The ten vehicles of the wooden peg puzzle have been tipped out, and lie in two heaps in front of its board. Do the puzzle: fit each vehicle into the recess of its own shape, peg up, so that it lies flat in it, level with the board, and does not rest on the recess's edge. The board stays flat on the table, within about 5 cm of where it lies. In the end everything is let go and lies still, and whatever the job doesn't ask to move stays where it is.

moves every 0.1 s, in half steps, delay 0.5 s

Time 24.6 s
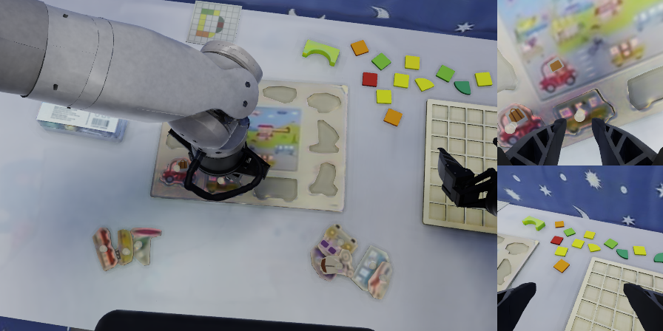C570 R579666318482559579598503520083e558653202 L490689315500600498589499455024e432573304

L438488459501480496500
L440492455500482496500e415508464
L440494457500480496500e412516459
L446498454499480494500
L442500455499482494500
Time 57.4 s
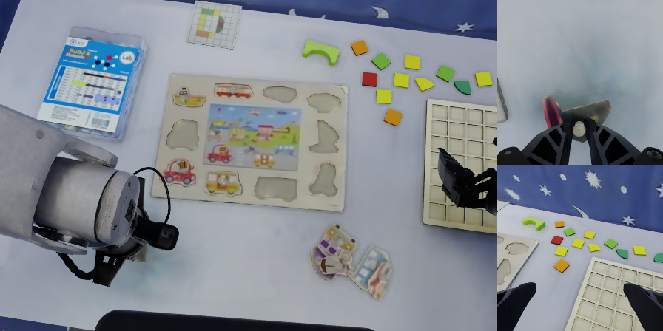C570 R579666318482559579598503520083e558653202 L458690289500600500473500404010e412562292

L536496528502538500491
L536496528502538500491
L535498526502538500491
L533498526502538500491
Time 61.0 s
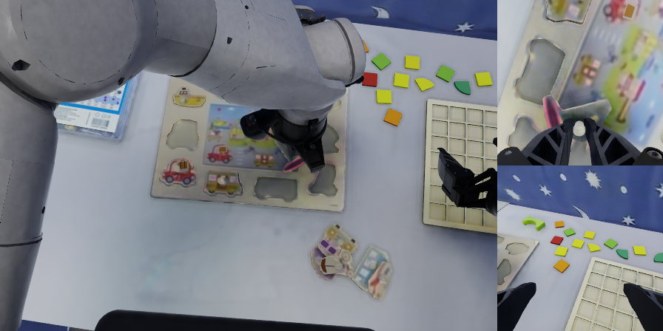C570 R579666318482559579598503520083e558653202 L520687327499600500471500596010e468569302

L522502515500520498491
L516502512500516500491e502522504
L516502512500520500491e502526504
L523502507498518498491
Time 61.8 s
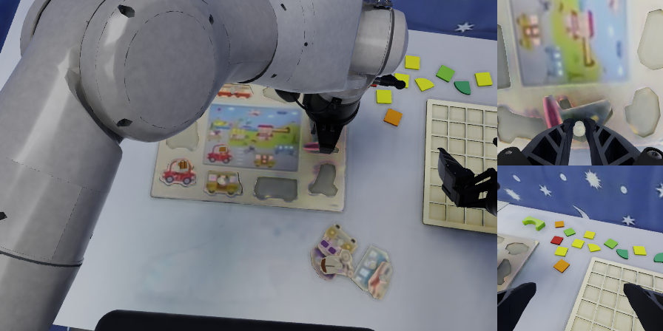C570 R579666318482559579598503520083e558653202 L531688334498600500516500599010e479576300

L503516496
L504510498
L502504502
hold
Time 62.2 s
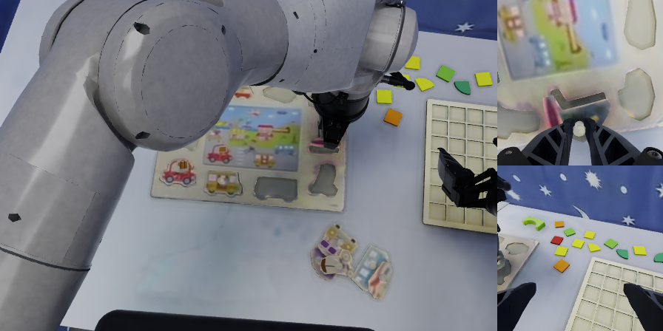C570 R579666318482559579598503520083e558653202 L534688335499600501525500597010e481579300

hold
hold
hold
L500512498
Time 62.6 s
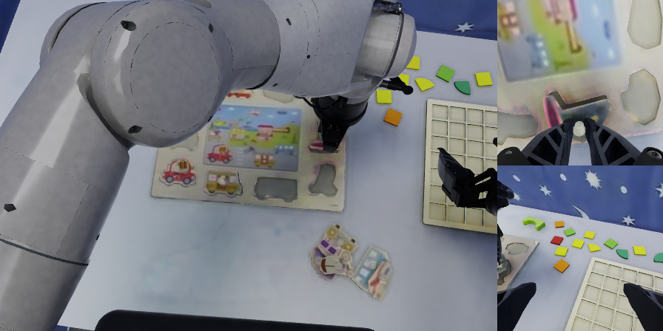C570 R579666318482559579598503520083e558653202 L534691335499600500525500597010e479582301

L500524498498502498491
L500520498
L498508500
L500502502e489514505
L500504500e487518508
L504504498
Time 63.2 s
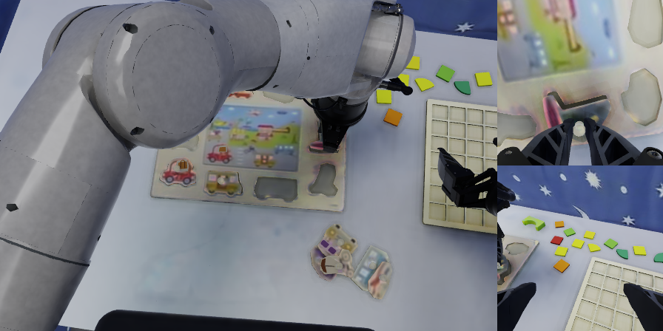C570 R579666318482559579598503520083e558653202 L535692335499600500525500597010e479583301

L502504498
L500504500
L500504500
L500502502500500500515
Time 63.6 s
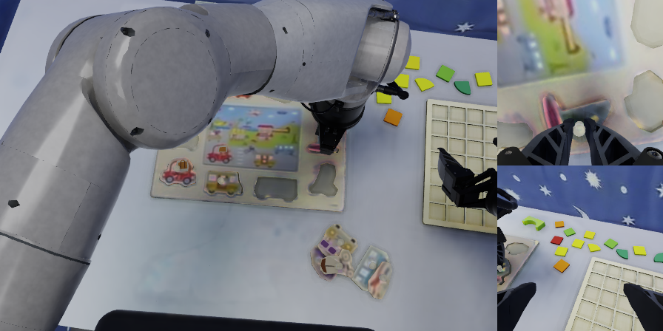C570 R579666318482559579598503520083e558653202 L534694335499600500526500597010e479586301

L500502502500500500515e494510503
L500500500500500500512e494508503
hold
hold
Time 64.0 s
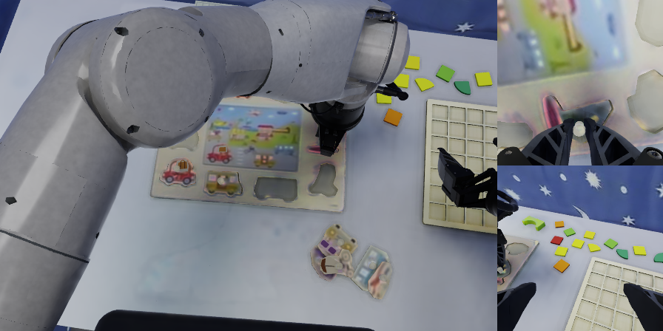C570 R579666318482559579598503520083e558653202 L534695335499600499525501597010e478587302

hold
hold
L502490500
L500482500
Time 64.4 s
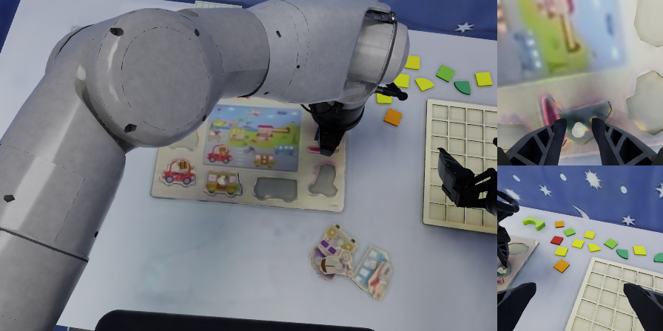C570 R579666318482559579598503520083e558653202 L534695335499600499526501597023e477588302

L500468502
L500462500
L502474498
L500492498
hold
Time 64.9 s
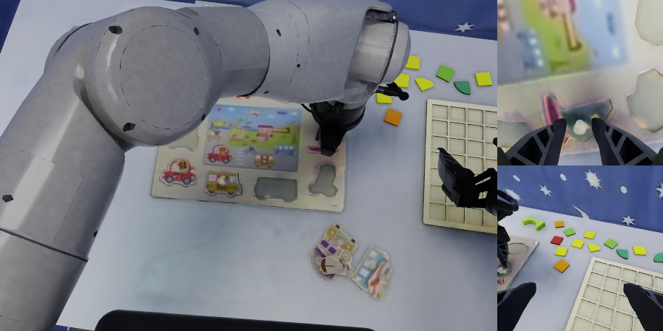C570 R579666318482559579598503520083e558653202 L534694335499600500526500597024e477587302

hold
hold
L481498512502500502500e492494503
L432494551509502507500e471478510
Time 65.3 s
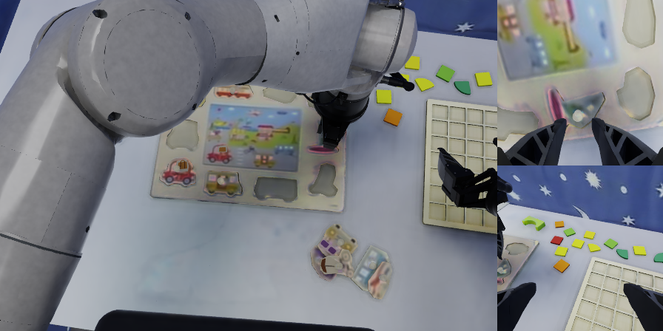C570 R579666318482559579598503520083e558653202 L534689335499600500526500597024e476583302

L361486594518506514500e443454515
L293472618520508518500e415432515
L243458609517508520500e392418505
L213450576510504519500e378412491
L209450522501500512500e370410472
L226458466492496503500e368418456
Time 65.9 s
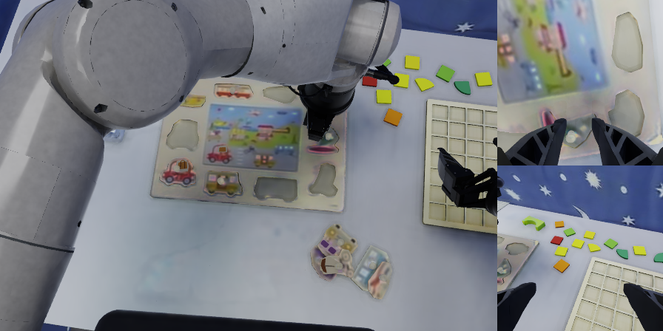C570 R579666318482559579598503520083e558653202 L525688342496600504527497596024e471580303

L272474416485492494500e374432443
L329488386484492484500e385448436
L388500381485492478500e404464437
L437506397487494479500e429480450
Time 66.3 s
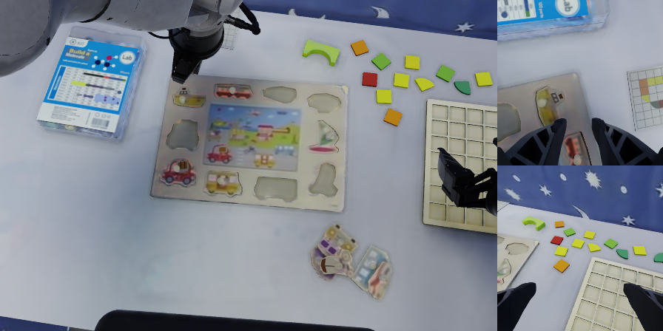C570 R579666318482559579598503520083e558653202 L472679361485598515532491594024e449564303

L474504435492498487500e460490469
L493500475497500494500e484496488
hold
hold
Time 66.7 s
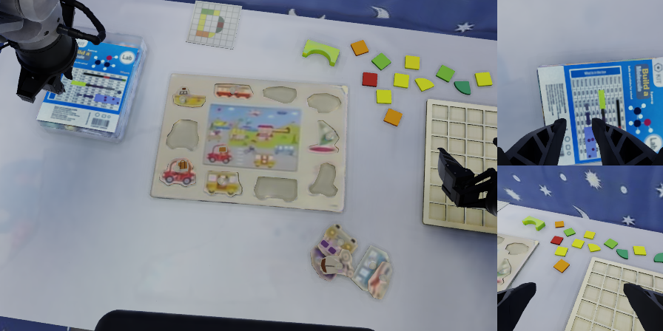C570 R579666318482559579598503520083e558653202 L428674345492600505527497596024e425551292

hold
hold
hold
hold
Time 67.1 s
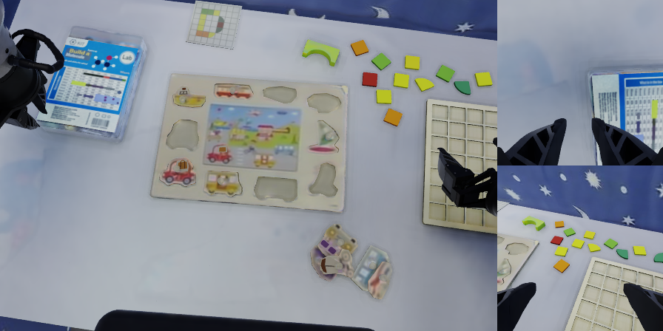C570 R579666318482559579598503520083e558653202 L423675334500600500525500597024e416548286

R491506493495492489460
R480510488489484477460
R481508490492486483460
R481508490492486483475
R480512486489482477487
R482508488492484483500
R482510486490484483500e522492499
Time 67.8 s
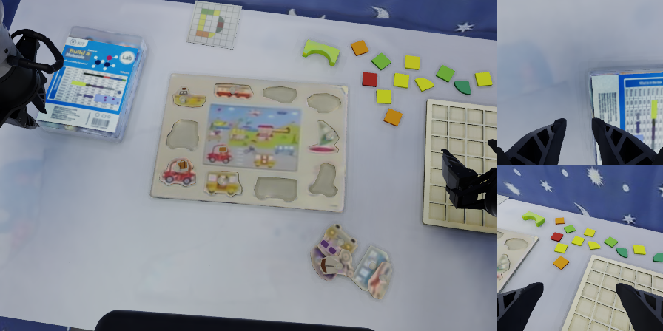C570 R578667317483562577597498523060e560652201 L422675334500600500525500597024e416548286

R480514484487482479500e531490502
R481506490492486485500
R482508488492484485500
R482512482490480481500
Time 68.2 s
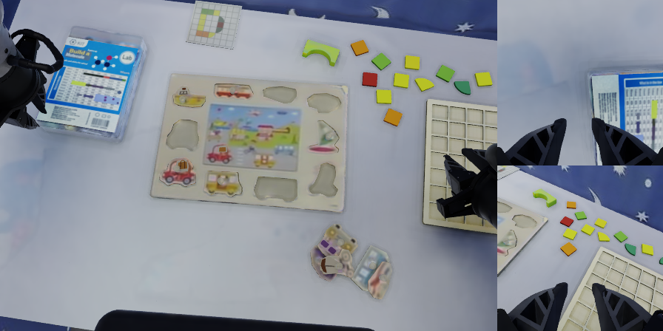C570 R575669315484569571593486534025e568650199 L422675334500600500525500597024e416548286

R484510484490482485500
R482510484490482485500e523492509
R482512482488480481500e526492513
R482506488492482487500
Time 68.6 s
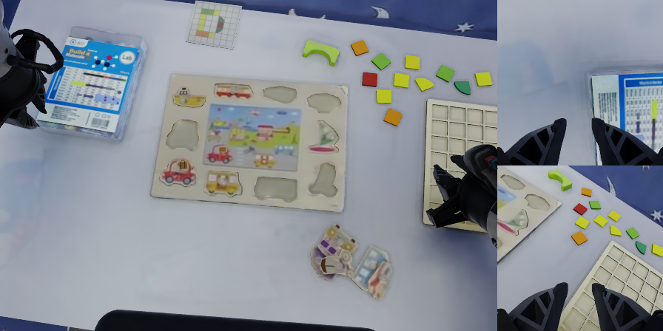C570 R572671313486575564587478545025e574647199 L422675334500600500525500597024e416548286

R484506488492482487500
R482508482488478485500
R484506484490482487500
R486504486490482487500
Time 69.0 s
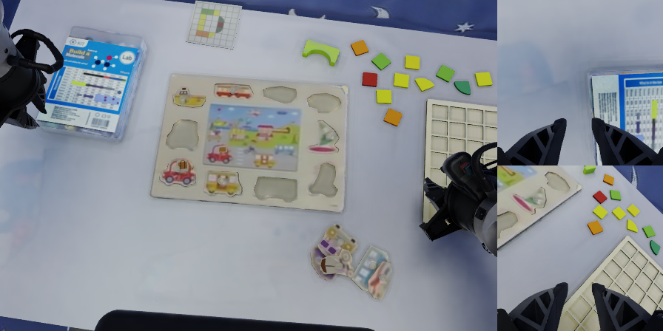C570 R569673309488582556577472558025e581644199 L422675334500600500525500597024e416548286

R481508478488476485500e539480525
R486504486491480489500e529484521
R484504484491480489500
R484504482488478485500
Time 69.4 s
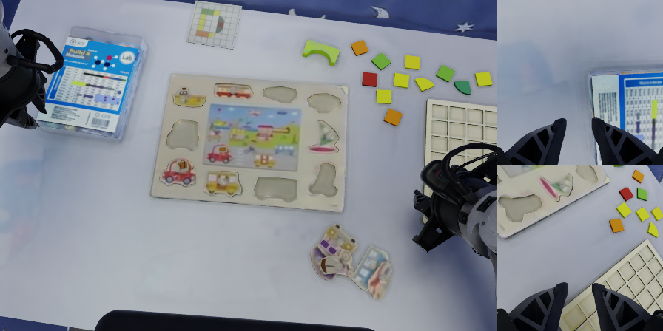C570 R565675306489587549565469569025e589640202 L422675334500600500525500597024e416548286

R484504484491480489500
R486502484491480491500
R483502478487476490500e545458541
R488500483491480491500e541456541
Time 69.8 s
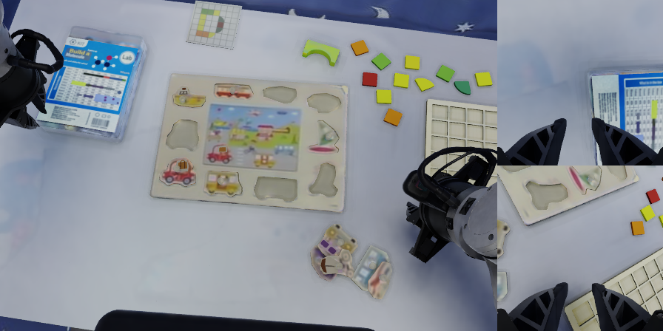C570 R563676302490591540552470580025e596636207 L422675334500600500525500597024e416548286

R488500485491480491500
R485502480489476491500
R488502483491478491500
R488502483491482493500e523466541
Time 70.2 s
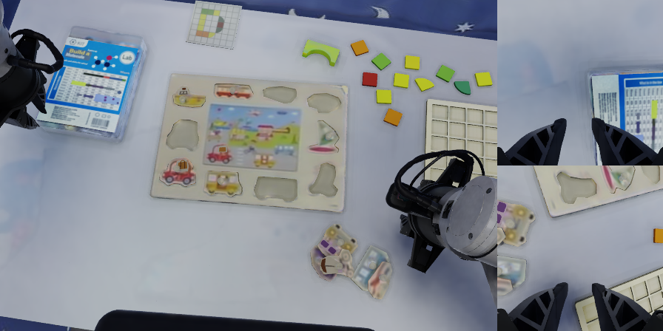C570 R559677298492595531537474589025e603631213 L422675334500600500525500597024e416548286

R488500485491482493500e524462543
R492498487491482493500
R490500487491484495500
R493500491493486495500
